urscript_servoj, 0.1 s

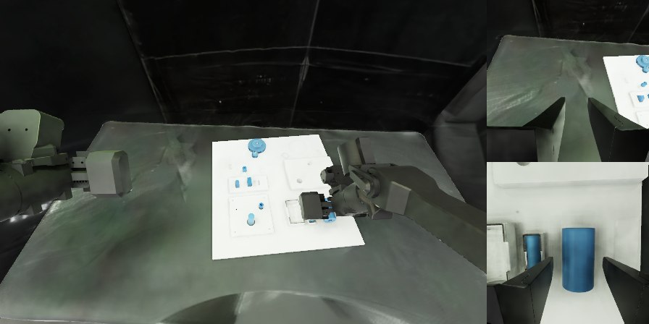R joints 4 104 69 -41 0 0, 377 -221 42, 26 1 -97, 8 -100 1, 46. L joints 1 70 73 -45 1 -1, 352 253 267, 75 0 -66, 2 -100 2, 21. Camera 153 -3 551, 59 2 -81, 2 -100 -1
servoj([0.0783, 1.8090, 1.2036, -0.7102, 0.0065, 0.0030]) # right
rq_move(120) # right
servoj([0.0220, 1.2249, 1.2780, -0.7788, 0.0208, -0.0191]) # left
rq_move(192) # left

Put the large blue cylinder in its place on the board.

servoj([0.0798, 1.8234, 1.1999, -0.6925, 0.0090, 0.0109]) # right
